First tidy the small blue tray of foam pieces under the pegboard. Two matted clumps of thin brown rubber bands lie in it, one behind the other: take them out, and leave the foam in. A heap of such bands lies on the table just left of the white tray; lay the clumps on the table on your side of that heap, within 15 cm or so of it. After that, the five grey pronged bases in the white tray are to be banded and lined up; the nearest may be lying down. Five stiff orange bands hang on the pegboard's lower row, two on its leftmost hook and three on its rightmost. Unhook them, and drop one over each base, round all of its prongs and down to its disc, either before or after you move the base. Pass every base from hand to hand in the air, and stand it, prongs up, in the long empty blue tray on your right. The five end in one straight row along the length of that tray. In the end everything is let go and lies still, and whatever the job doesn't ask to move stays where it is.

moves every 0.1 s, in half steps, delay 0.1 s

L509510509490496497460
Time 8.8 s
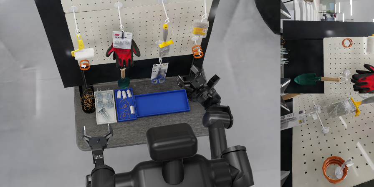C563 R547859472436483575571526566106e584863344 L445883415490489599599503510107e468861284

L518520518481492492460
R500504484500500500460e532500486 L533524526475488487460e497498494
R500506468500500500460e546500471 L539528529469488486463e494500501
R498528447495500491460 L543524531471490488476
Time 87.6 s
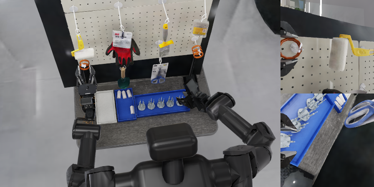C563 R551917462453571553575500566043e617841366 L435838464490450586599500512044e441858337

hold
R507490493
R514480486
R525464477 L500484498
R532452470 L501468494
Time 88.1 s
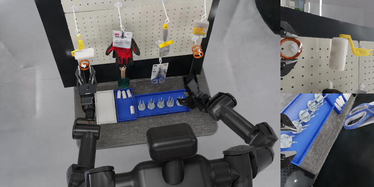C563 R553914460453571552575500567043e620840364 L435838464490450586599500512044e440858336

R526446481508504503518 L504468464492502501490e451498440
R519446494515510508518 L506482436484504502490e433494405
R511466495511508507513 L511492443485506504490
R511472495513508508500 L526520465481508504490
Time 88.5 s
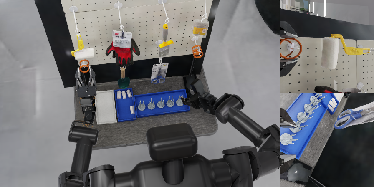C563 R557904457453566559577499564059e628837359 L436834457491457590599502510044e432857326

R510464499521514511500 L539542479473510505490
R509476495515510510500 L532534484477508503490
R507484491511508509500 L533534492479506504490
R510472499517512510500 L540546499475508503490
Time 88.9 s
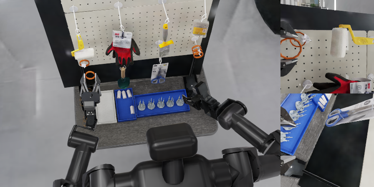C563 R558897457453555569582497558061e631837353 L442842454497472596600506505044e427855318

R510476499515512510500 L540542499477508503490
R508480497515512510500e500514468 L541540497477508503490
R510470499519512510500 L545546497473508503490
R504476497515510510500 L538540499477508503490
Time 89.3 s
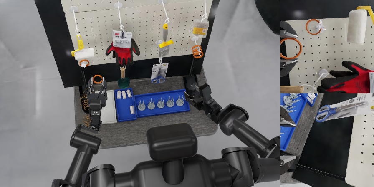C563 R560891458456542579586496550061e632839348 L450852454503490599600508498044e425854317

R506478497515510510500 L540538499477508503490
R506468501521512511500 L544544501473508505490
R506476501517510510500 L540536501477508503490
R506478501515510510500 L540534501479508504490e508504515
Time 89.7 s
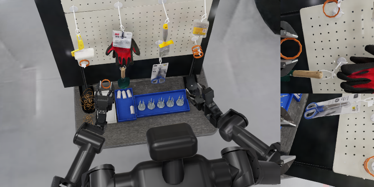C563 R562884458459527587590496543061e631841343 L459862453508509599599510491044e425854318

R509468505519512510500 L546542502475508503490e514506520
R508472503517510508500 L544536501478508501490
R508474503517510508500 L544534503480508502490
R507468507521512509500 L548542502475508503490
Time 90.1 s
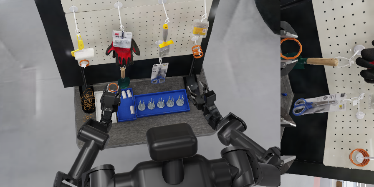C563 R563878459464513592593496537061e629844341 L467872453512526596598510485044e426854322

R505472507517510508500 L544538501477508503490
R505472507517510508500 L542536505477508503490
R507464509521510509500e469526492 L546544504475508503490
R505470507519508508500 L546538504477506503490
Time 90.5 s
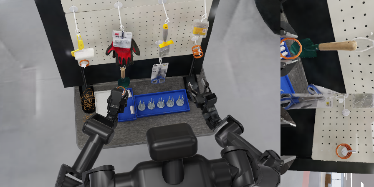C563 R564870461470497595595496530061e625848340 L476882453517544588597509477044e430855329

R507470509519510508500 L546538506477506503490
R507466511521510509500 L550542506475508503490
R505466513519508508500 L546540506478508501490
R506464513519508506500 L546540506478508501490
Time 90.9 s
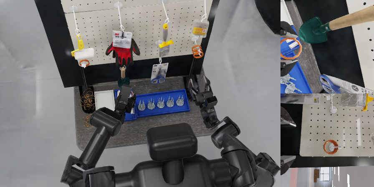C563 R565864462476482595597498524061e618852339 L485892453519559578595507471044e436855338

R506458515523510507500 L550546504475508503490
R504462515521510507500 L550540504477508503490
R504466515519508506500 L540534505480506502490
R505468513517506506500 L530530506482504502490
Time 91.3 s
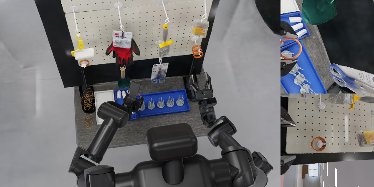C563 R566857464482467593598498519061e612855342 L494901453522572566594504465044e443854347

R505472513514506504500 L524526505486504502490
R503476510512506503500 L520520504490504501490
R503480508510506503500 L514518504490504501490
R501486506506504503500 L510510503494502501490
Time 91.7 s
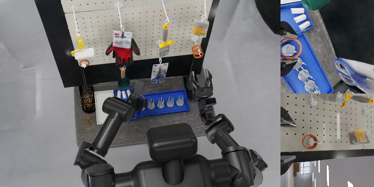C563 R567852465486458590599498515061e608856345 L499907454523578558593501462044e448852353

R503486506506502503500 L505508505496500502490
R503486504508502503500 L502512502e492486515
R501486506508504503500 L500512502496502500490e488484517
R501486506508504503500 L491512505496502502490
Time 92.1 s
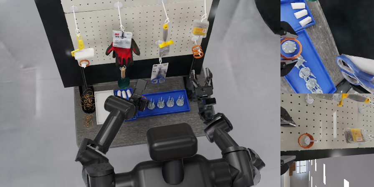C563 R567850466488454588599499513061e605857347 L501910454523580555592500461044e449850356

R501484506508502503500 L495512505496502502490
R501488506 L500508502
R502492504
R500496502
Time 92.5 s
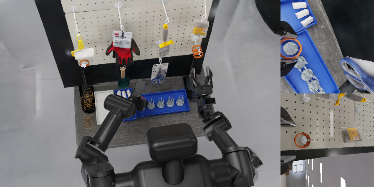C563 R567848466489451586599500512061e603857349 L500912454523582552592500460044e449849358

R500496502 L500498502
R500496502 L500498502
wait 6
R499494510 L503508504
R496490520 L507518507
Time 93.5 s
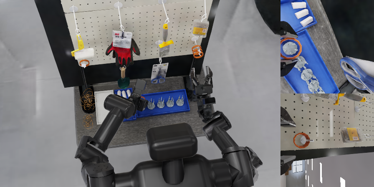C563 R567848467489450586599500512061e603857349 L500912454523582553592500460044e449849358

R492480533 L508528503
R491476543 L504530498
R491474543 L502530496
R493476539 L502528496
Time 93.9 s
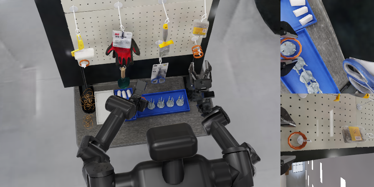C563 R566844473490451586599500512061e601856354 L500917455523582553592500460044e450849359

R494482532 L502518496498500500514e495492507
R495484524 L502508496498500500507e491490509
R496492514500500500460 L496502502500500502505
R498498504500500500460 L496502500
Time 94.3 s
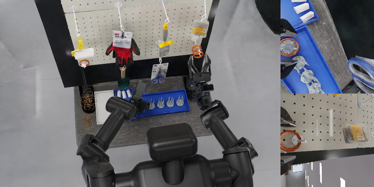C563 R566840479490450586599500512056e599855358 L501919455523582553592499460050e450848359

R498504500500500500460
R498504500500500500460
R498504500500500500460
R500504500500500498460
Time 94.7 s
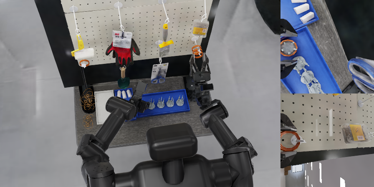C563 R565840479490450586599501512043e599855359 L501919455523582553592500460050e450848360

L500488498
L500476498
R500486496 L498452500504498498513
R501468494 L492436499506498499513
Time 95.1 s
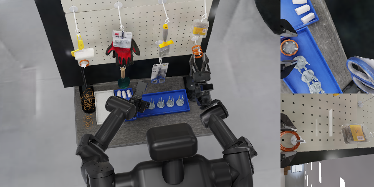C563 R565840480490450586599500512043e600854358 L501916454522582552592500461051e448848359

R504468464495496495490 L478438495516496498509
R510482437489492491490 L466446496525494495500
R511496445491492491490 L475474491517496496500
R499522462485490488490 L471474492519494496500
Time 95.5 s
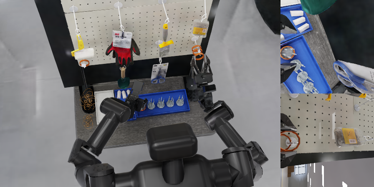C563 R565835473485455588599497515043e610853351 L496905454522575562593503464062e441850353

R484540470478484481490 L465462494527492495500
R475552473475480477490 L451462490529490495500
R472556482475480477490 L455462488529492495500e451504440
R469554486474480479490 L455460488531492496500e455500442
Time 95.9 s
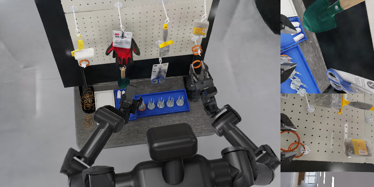C563 R562844468470472591595488527043e621849346 L489898453520561576595506470062e433852342

R469554488474480479490 L455462488531492498500
R471552488477480477490 L457464487529492497500
R471550490477480477490 L455460490529492495500
R469546492476480479490 L453460492529492495500
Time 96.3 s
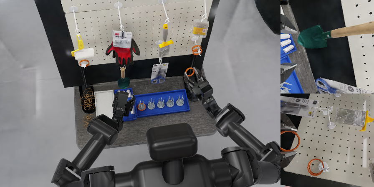C563 R555857465455497589588480544043e627844346 L479889452517542589597509477062e426852332

R469546492476480479490e510484517 L452460494529490495500
R469546492476480479490 L452458496529490495500
R468546494476482479490 L452458498529492495500
R466544496478482479490 L448462500529492495500
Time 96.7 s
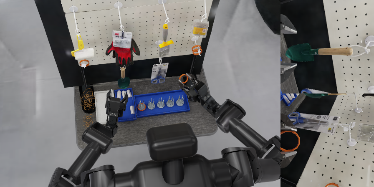C563 R549870463444521580577477560043e629840350 L470879451512521597598510485062e423852324

R464542496478480481490 L450462500529490495500
R464544498476480481490 L449460502529490497500
R464544500476482479490 L449458506529490495500
R460542499478482479490 L449456508531490496500e521516494
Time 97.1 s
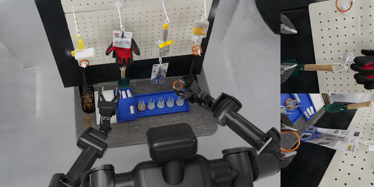C563 R542882460439545565564479574043e627839357 L460870452506500600599509494062e423852321

R458542499478480481490 L451456508531490496500
R458544501478480481490 L448458510529490495500
R459542503478480479490 L448456512529490495500
R455542503476480479490 L448450514531490496500
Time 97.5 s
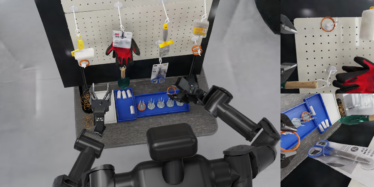C563 R535894458439565546550485586043e619838367 L450860453500478597600506502062e427855322

R457538503478482481490 L452454514529492495500
R469518506489488489490 L467470510516494498500
R477516507491492491490 L475476507512496497500
R483524504489492491490 L479476506514496498500
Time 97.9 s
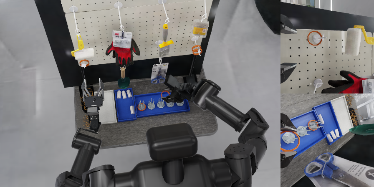C563 R529902457443576531539492592043e611836377 L443853455495463593600503507062e430856326

R479524504491490491490 L479480508514496498500
R483518504493492493490 L483482506510496499500
R487510505495494495490 L487486505508496499500
R491508505496496498490 L490488503506498499500
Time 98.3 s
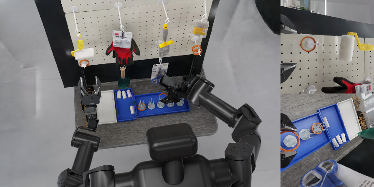C563 R527908456447582521533497594043e603835382 L438849456492455589599501510062e433857330

R493508505498496498490 L492492503504498498500
R496510503496498498490 L492490503506498499500
R495510505496498498490 L494490503506498499500
R495510505498496498490 L494490503
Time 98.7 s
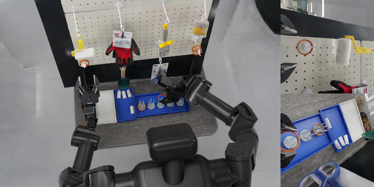C563 R526911457449584517531500595043e600835383 L436847456490452587599500511062e434857332

R496504503 L496492502
R498500504 L498496500
R498496504
R498496504
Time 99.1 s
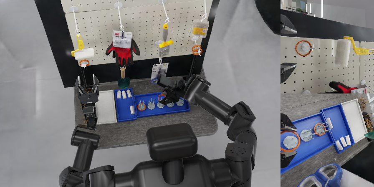C563 R526912457449585516530500595043e599835384 L436847457490451587599500512062e435857333

R498496504
R498496504
R498496502
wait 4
R498510504 L498490516
R493520505 L496482532
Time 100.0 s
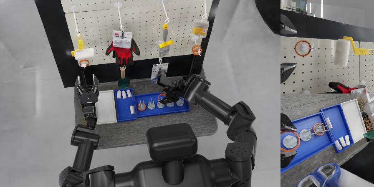C563 R526912457449585516530500595043e598835384 L436846457490451587599500512062e435856333

R494530501 L494472546
R496534498 L495472554
R500536496 L498474548
R501534494 L499478538
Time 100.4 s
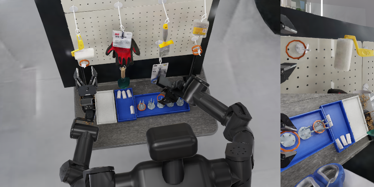C563 R525917459449584517530499595043e595836384 L434841465490451586599500512062e436854340

R499520494498500498514 L502488520502500500460
R499510494498500500507 L503496508502500500460
R500504496498500500505 L504504502500500500460
R502504498 L504504500500500500460
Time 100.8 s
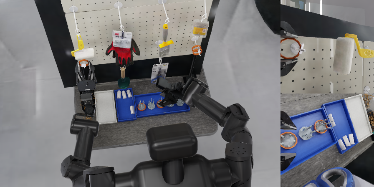C563 R525920458449585516530500595050e593837384 L434839469489450586599500512043e437853344

R500504498 L504502500500500500460
L504502500500500500460
R500486498 L504486500
R500470496 L502470498
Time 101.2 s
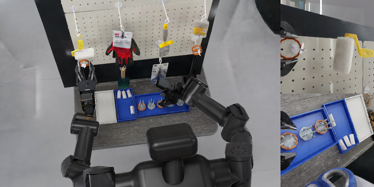C563 R525920458450585515530500595049e594836384 L434839469489450586599500512043e436853343

R506444499505504505512 L504466466496504503490
R514430502511508507513 L505476438491506505490
R516458500507504505509 L504490452496504503490
R520474498509508509500 L512504453492508503490
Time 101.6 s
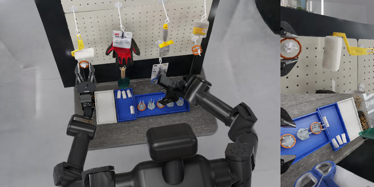C563 R525909458447583520532497595060e601835382 L435834463492453588599502510043e428853334

R522472499516514514500 L517512440485510506490
R525480497513512512500 L514510447489508507490e464490435
R527484491513512512500 L529526473485512508490e481492461
R529472497520514517500 L545544491476516511490
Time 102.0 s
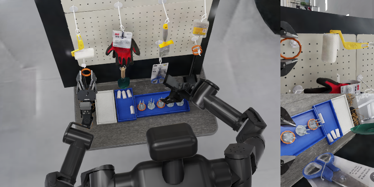C563 R528903458443575532540491591061e609837377 L439836454500461592600507503043e421851323

R527484495513510512500 L533532496483510508490
R527490491511512509500 L537532496483512508490
R525474497518516516500 L546544500478516511490
R523484495513510512500 L536532498485512508490
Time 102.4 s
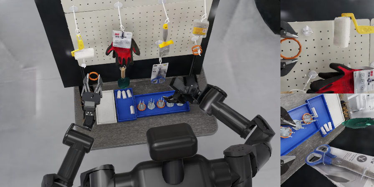C563 R532897459439564547549484586061e617839369 L447844454511475596599513493043e418849320

R527490491511510511500 L538532499483512508490
R526472499518514516500 L548542500476516511490
R527484495513512512500 L536528500483512508490
R525488493511512509500 L536528500485512508490
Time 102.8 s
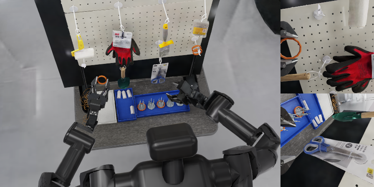C563 R536891459437551558557480579061e622840361 L455853454521490597597518481043e415846321

R526474499518516514500 L548542500478516511490
R522482499513512512500e509514463 L538530501483512508490
R523488497511510511500e504516464 L538526501485512508490
R522472501518514516500 L546540502478516511490
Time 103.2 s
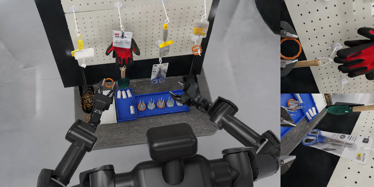C563 R541886460439539569566477572061e625842355 L463860454529504596593521470043e414845323

R520484498513512512500 L538530501485514508490
R518488498511510511500 L538524503485512508490
R524472505518514516500 L546542502478514511490
R522482503513512512500 L542526501485512506490
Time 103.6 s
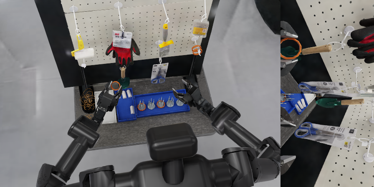C563 R544880461442524578574476563061e625844350 L470869454537521590588523458043e414844327

R520486500511512511500 L544526503485512506490
R523472507518514514500 L550540502479516510490
R520482504513512512500 L542530503483512508490
R521484507513512512500 L541528507483512508490
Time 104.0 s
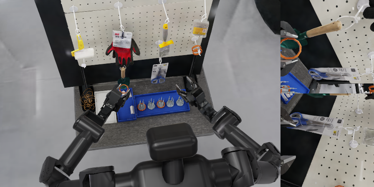C563 R548874462447509584581477553061e624847346 L480877454544535583582522447043e416844333

R525470511518514516500 L550540504479514510490
R521482509512512514500 L544530505485512508490e528508536
R519482508513512512500 L544530505485512508490
R523472511516514514500 L550540506479514510490
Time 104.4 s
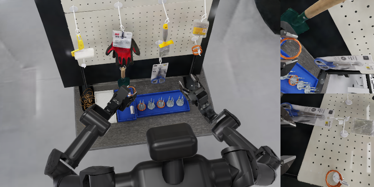C563 R552868463454495589587479544061e620850344 L488884454548548573576519437043e421844341

R519478508512512514500 L546530506483512508490
R521478511512512514500 L545530508485512510490
R525472513518514514500 L550542506478514511490
R521476513515512512500 L546532506483512508490
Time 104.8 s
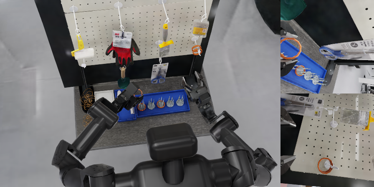C563 R556862465463480591593484534061e616852344 L497893454551561560568514428043e427844350

R518474514514512514500 L543530507485512508490
R522466517518514514500 L548540506480514512490
R518472516514512514500 L548532506483512510490
R516474514513512512500 L535528508487510508490
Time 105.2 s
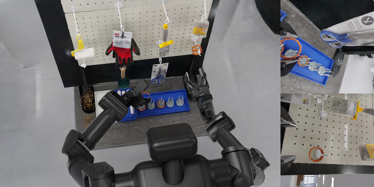C563 R560856468473467590596489525061e609855346 L507901455551572546560508421043e437842360

R517476512513510510500 L524530505487510506490
R513480510511508509500 L522526505489508507490
R513484510507508507500 L517520506491506505490
R509488507505506507500 L516516504494504503490
